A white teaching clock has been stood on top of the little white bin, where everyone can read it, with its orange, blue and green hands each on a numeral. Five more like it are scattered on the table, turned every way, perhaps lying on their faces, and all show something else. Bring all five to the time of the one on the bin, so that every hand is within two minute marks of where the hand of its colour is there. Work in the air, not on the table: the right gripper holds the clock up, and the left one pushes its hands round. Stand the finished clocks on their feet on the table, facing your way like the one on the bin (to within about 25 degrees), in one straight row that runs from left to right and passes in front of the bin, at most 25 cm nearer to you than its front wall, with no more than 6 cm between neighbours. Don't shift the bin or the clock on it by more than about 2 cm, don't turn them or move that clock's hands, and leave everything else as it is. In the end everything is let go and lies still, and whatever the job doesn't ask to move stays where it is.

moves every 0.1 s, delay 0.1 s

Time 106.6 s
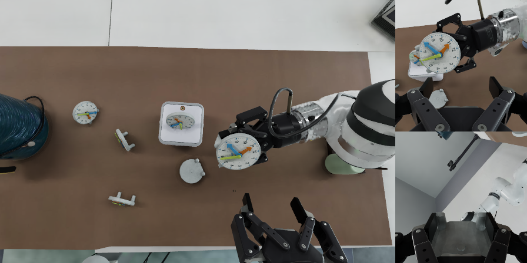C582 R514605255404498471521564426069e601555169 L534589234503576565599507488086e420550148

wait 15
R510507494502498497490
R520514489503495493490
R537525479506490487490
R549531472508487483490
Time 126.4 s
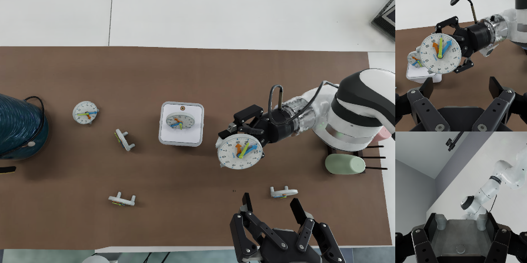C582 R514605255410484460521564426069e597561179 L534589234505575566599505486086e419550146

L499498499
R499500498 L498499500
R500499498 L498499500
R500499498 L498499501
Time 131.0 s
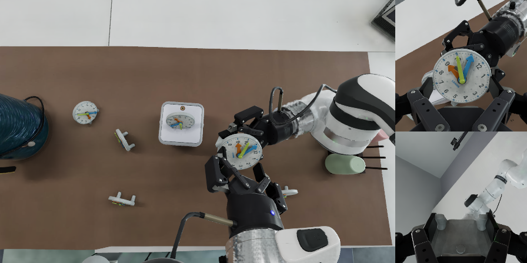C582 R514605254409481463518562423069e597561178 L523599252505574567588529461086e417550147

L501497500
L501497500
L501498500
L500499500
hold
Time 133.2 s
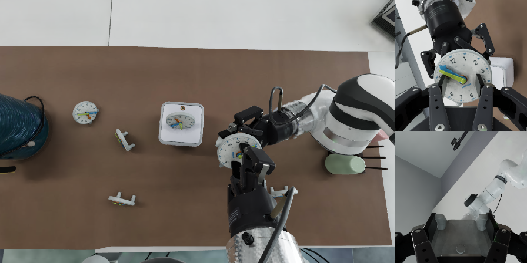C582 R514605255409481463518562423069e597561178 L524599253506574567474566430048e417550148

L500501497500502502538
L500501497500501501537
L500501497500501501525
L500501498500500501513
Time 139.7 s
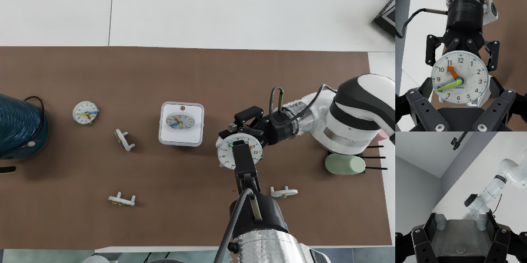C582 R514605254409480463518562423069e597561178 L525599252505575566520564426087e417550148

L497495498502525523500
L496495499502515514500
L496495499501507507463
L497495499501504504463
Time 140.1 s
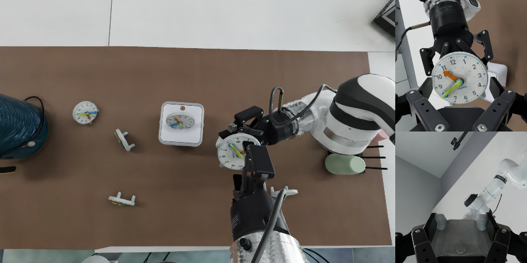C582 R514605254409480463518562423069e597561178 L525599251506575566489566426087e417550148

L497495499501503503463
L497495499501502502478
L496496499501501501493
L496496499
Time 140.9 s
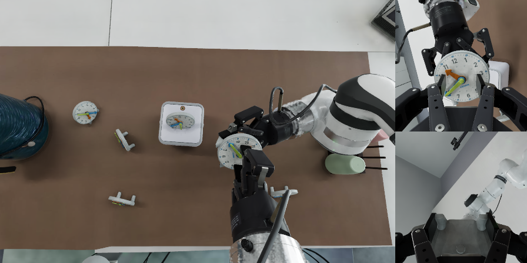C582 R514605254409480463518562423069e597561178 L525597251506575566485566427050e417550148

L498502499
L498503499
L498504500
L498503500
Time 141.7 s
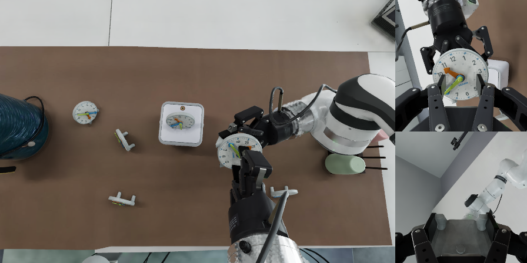C582 R514605254409480463518562423069e597561178 L524598251505574567485566427050e417549147

L501499501499485486500
L501500501498470473500
L501500501498458463500
L502500501497454458500
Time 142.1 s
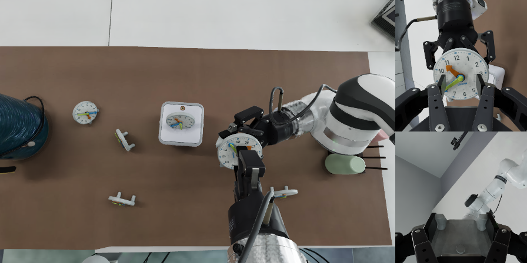C582 R514605254409480463518562423069e597561178 L524598251505574567508566425050e417549147

L502500501497452457500
L501500501497451456500
L501500501497451456500
L501500501497451456500
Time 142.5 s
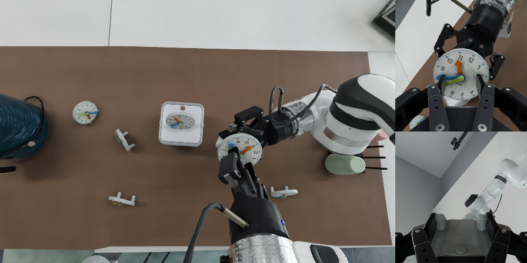C582 R514605254409480463518562423069e597561178 L524598251505575566569545444050e417549147

L501500500498458463500
L501500500498466470500
L501500500499479481500
L501500500500488490500
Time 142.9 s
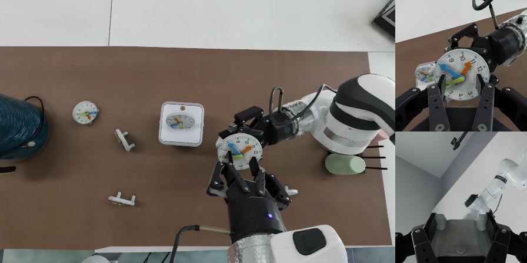C582 R514605254409480463518562423069e597561178 L524598251505575566597512479050e417549147

L501500500500494495500
L501501500500497498500
L501501500500498499515
L501501500500499499515
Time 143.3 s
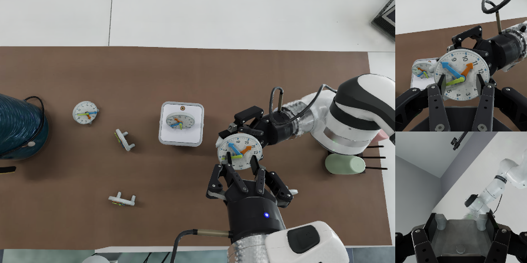C582 R514605254409480463518562423069e597561178 L524598251505575566599506485050e417549147

L501501500500499500515
hold
hold
hold
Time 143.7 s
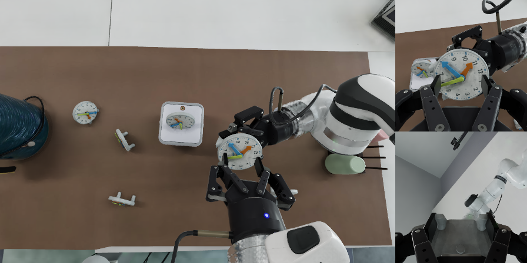C582 R514605254409480463518562423069e597561178 L524598251505575566599505486065e417549147

hold
hold
hold
L501500502
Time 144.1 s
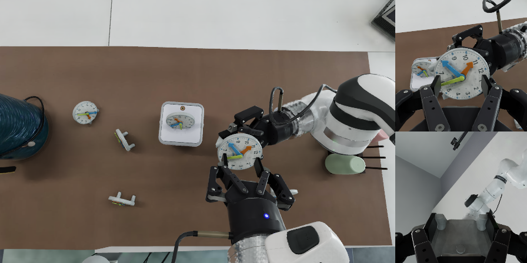C582 R514605254409480463518562423069e597561178 L524598251505575566599506486065e417549147

L502500502
L502490493501500500521
L503482484501500500521
L513476469500500499520
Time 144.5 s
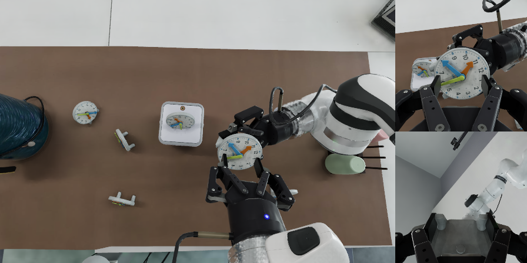C582 R514605254409480463518562423069e597561178 L523598250505575566599506486065e417549146

L521471457500500499508
L527474454
L528479456
L519486473
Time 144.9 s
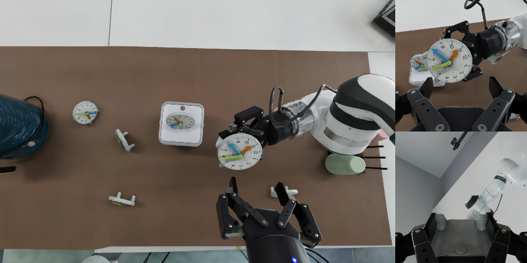C582 R514605254409480463518562423069e597561178 L530591239505574567599506486086e417549144

L512492489
L507497501
L505499505
L505500505
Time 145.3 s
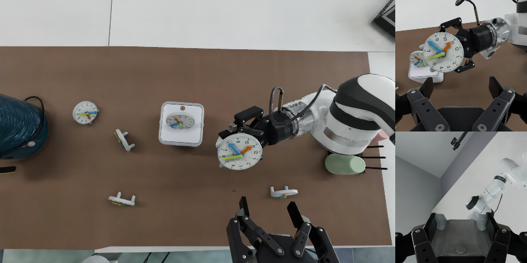C582 R514605254409480463518562423069e597561178 L532589233505574567599506487086e418549143

L506500505
L505500504
L505500503
L504500501
L502500499
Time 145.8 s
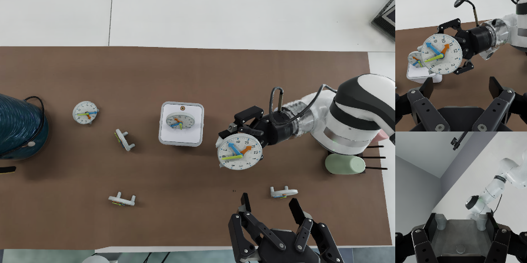C582 R514605254409480463518562423069e597561178 L533589234505574567599505487086e418550145

hold
L499499498
L498499499
L498499500
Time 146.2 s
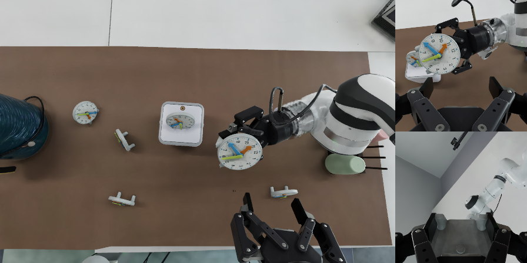C582 R514605254409480463518562423069e597561178 L534589234506575566599505486086e419550146

L498499500
L498499500
L498499500
L498499500
L498499500
L498499500
L498499499
L498499499
L498499499
L498499499
L498499499
R505510495502496495490 L486498498
R510521490504493491490 L474497496
R516532485506489486490 L453497492
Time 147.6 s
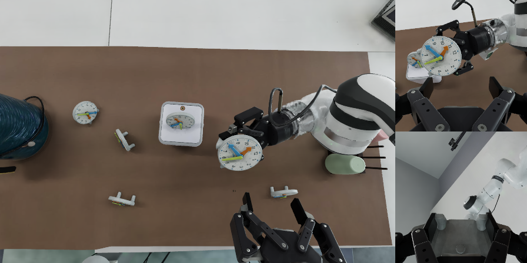C582 R514606254409482462519562424069e597561178 L534589234505575566599505486086e419550146

R519539483507487484490 L436496489
R520544481508486483490 L422495487
R520546481508485482490 L414494484503498499500
R520547481509485482490 L414495481503498499500
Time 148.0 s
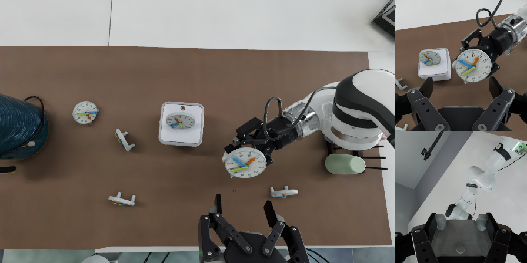C582 R522618246414503449542560433069e598561179 L518586234505576565599507485086e412548129

R520547481509485482490 L416497479502499498500
R519547481509485482490 L420499478501500497500
R519548482509485482490 L423501479500501496500
R518549483510485482490 L425502480499501496500
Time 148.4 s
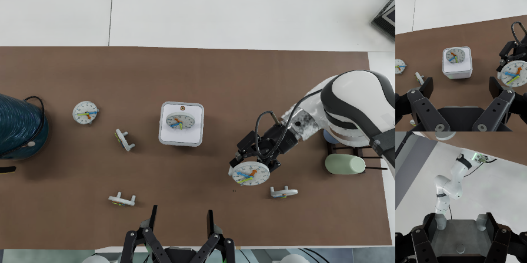C582 R529633238427524436565554446069e596562179 L492583231502574567599509487086e401551109

R518549483510485482490 L427503480499501496500
R519549483510485482490 L428502480499502496500
R519549482510486482490 L429502479499502496500
R520550481510486482490 L435503479499502495500
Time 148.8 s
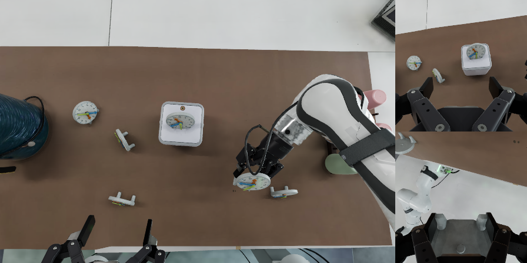C582 R537647232446543428583542463069e594562179 L468581228501574568599510488086e390558096

R520550479510486482490 L440504479498502496500
R521551476509485482490 L453505481498503496500
R521550475509485482490 L463505483498503496500
R520550474510485482490 L481507487498503496500
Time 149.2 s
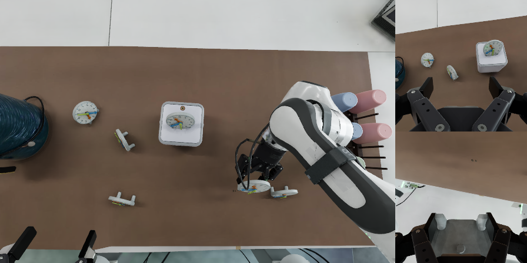C582 R544662226470559425595525481069e590562178 L448579225501573568599509489086e381565087

R520549474510486482490 L494508490498503496500
R518547475509488484490 L503508492498503496500
R516544477508490485490 L507508494498503497500
R511537481506495491490 L507507494498502497500
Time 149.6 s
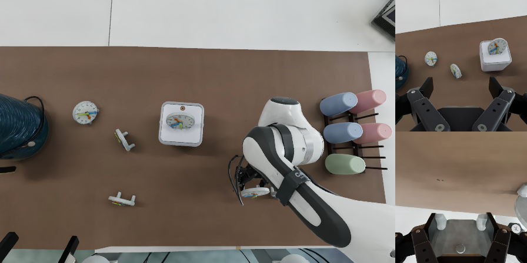C582 R551677220494568427600508499069e586562177 L444579223501573568599509488086e378568084

R507532486504498495490 L507506494498502496500
R503526491503501498490 L506505495498502497500
R501522495 L503502497499502498500
R500519497 L501501498
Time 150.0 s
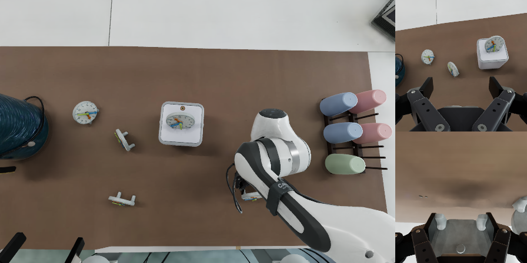C582 R554685216501570429600502503069e585562177 L445581222504574567599507487086e378568084

R499516498
R498512498
R498509498
R498507498
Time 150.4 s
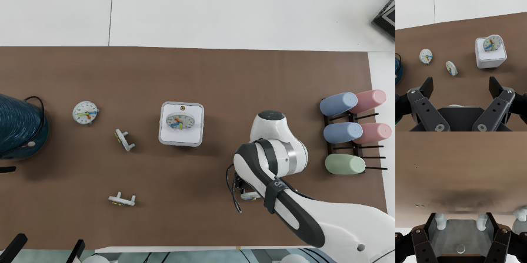C582 R554688216501571429600501503069e584563178 L445581222505575566599506486086e376569084

R497506498
R497504498
R498502498
R499500499
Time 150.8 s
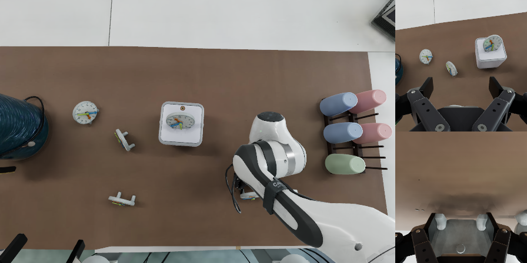C582 R554690216501571430600501503069e584563178 L445581222505574567599506486086e376569084

R500499499
hold
hold
hold
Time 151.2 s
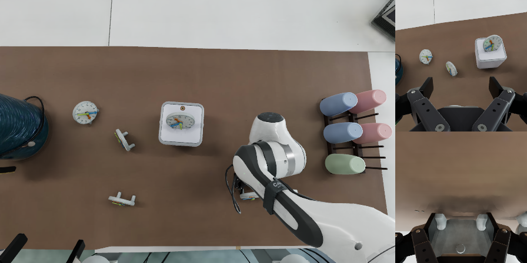C582 R554690216501572430600501502069e584563178 L445581222505574567599506486086e376569084

R499498500
R499498499
R499498500
hold
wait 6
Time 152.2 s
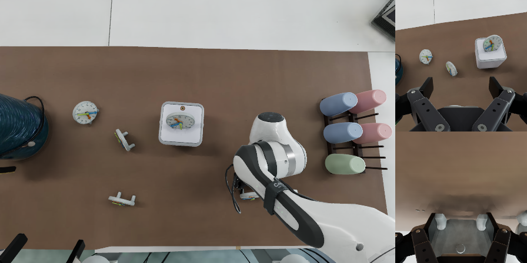C582 R553690216501572430600501502069e584563178 L445581222505574567599506486086e376569084

hold
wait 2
R500500499499500500518 L498509508497496500463
R500500499499500500518 L496519515493493501463
R499495505499500500518 L493536527488488501463
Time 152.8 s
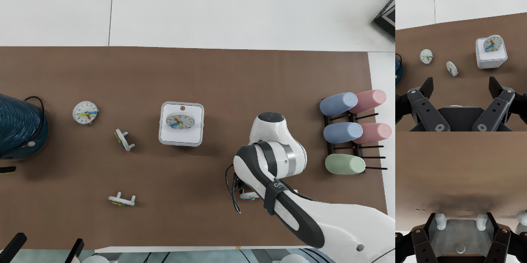C582 R553690216500572430600501502072e584563178 L444582222504575566599506487078e378568084

R499490512499500500512 L493549537483483501478
R498477522500503499500 L494558544480480502493
R499464531501506499500 L496560547479479502500
R501453531502514498500 L497557549478478502500
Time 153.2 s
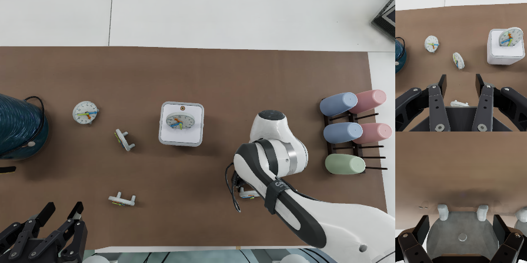C582 R553687218500572431600501501087e585562177 L440596231494583556600507500048e386562091

R502445526503520498500 L498554549478478502500
R503442518504524498500 L499553549478478502500
R504440511505526499500 L499553549478478502500
R504440506505527499500 L499554549478478502500
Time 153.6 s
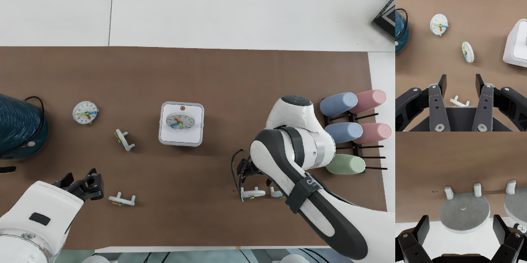C582 R554672226489575435598498481087e589558172 L436614243483592536598511518048e397551110

R504442500505527499500 L499554549478478502500
R505443497504527499500 L499555550479478503500
R505444496504527499500 L499555551479478503500
R505444496505526499500 L499553549480480504500
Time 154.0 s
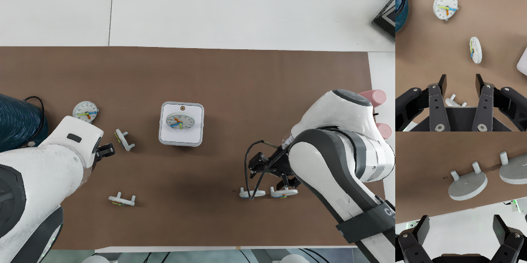C582 R555655229475580445589497455087e596552159 L432631255477597512592518535048e404547137

R505445497505526499500 L499550547481481504500
R504452497505523499500 L500541541484484504500
R503459498504521500500 L500534535487486504500
R501476500503514501500 L502519524491490504500
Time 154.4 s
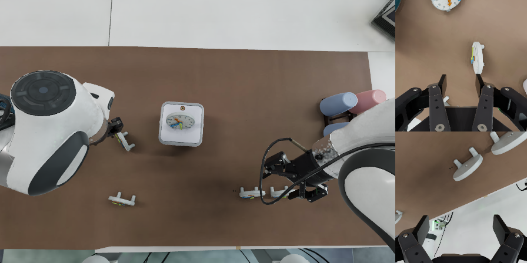C582 R557638228465583457575497434087e602548145 L430646267475596491585526546048e407552162

R500489501502508501500 L504508515495493504500
R499499503501504501500 L505500508497496504500
R498503504 L505496503499497504500
R498503504 L504497501499498504500
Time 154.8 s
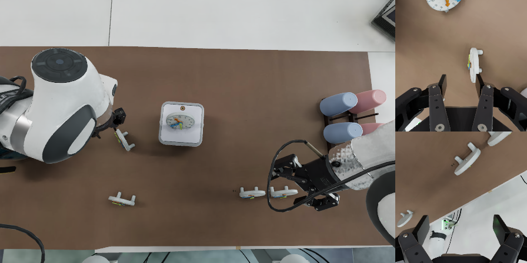C582 R558633227462584462569499428087e605547139 L430651271476596484582529548048e408556172

R497502505 L504499500499498504500
R498501504 L504500501499498503500
R499500504 L503502503
R500500503 L500503504
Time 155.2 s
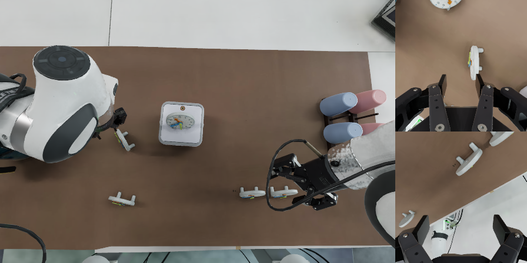C582 R557633228461584462569499427087e605547139 L431649271475595483581531550048e409556173

R500501502 L498503504
L498501502
L498500501
L498498499
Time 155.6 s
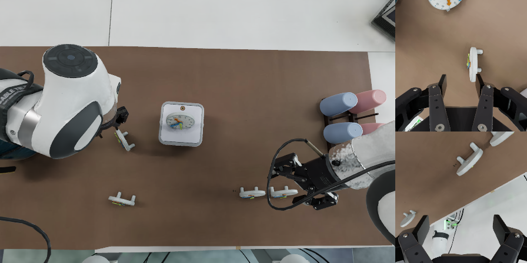C582 R557633228460584463568500427087e605547139 L431650272473595483580532550048e409557174

L499498499
L499498498
L500498498
L500499498
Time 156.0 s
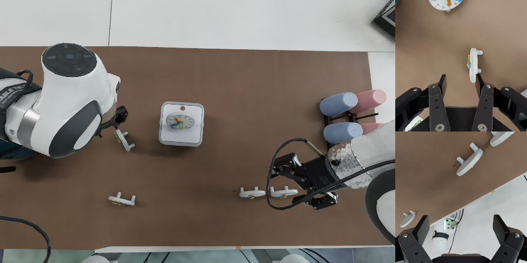C582 R557634228460584462568499427087e605547139 L431650272473595483580532550048e409557174

L500499498
R499498501 L499499498
R499498501 L499499498
R499498501 L499499498
R499498501 L499499498
L499499498
L499499498
L499499498
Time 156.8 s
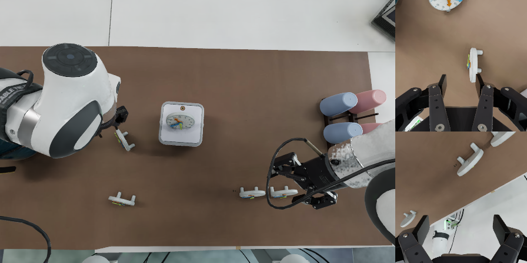C582 R557634228460584463568500427087e604547139 L431650272473595483580532550048e409557174

L499499498
L499499498
L500500498
L504509498
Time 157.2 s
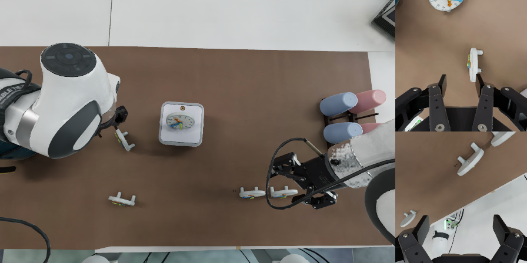C582 R557633228460584463568500427087e604547139 L431650272473595483580532551048e409557174

L508518498
L513532498
L518544500
L515549501
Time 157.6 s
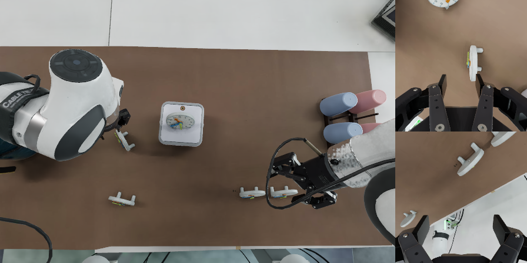C582 R557634228460584463568500427087e604547139 L432652271473595482581533549048e409557174

L511550502
L504544503
L500537504
L498529505
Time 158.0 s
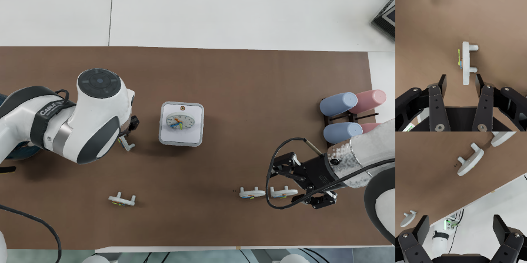C582 R557634228460584463568500427087e604547139 L435665268473595482581532549048e410559176

L498524505
L500517506
L501513507
L502510508
